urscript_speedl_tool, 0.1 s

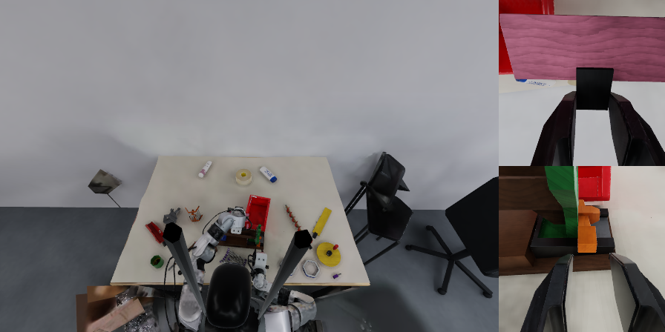R 52 1014 330, 5 35 93, 99 11 -10, 25. L -44 897 491, -2 72 69, -99 -10 8, 23. Camera 1061, 1 76 65, 100 -1 0

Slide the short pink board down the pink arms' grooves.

speedl(in_tool([0.000, 0.000, 0.000, 0.00, 0.00, 0.00]), a=5) # right
rq_move(179) # right
speedl(in_tool([0.019, -0.007, -0.005, 0.01, -0.02, 0.01]), a=5) # left
rq_move(255) # left
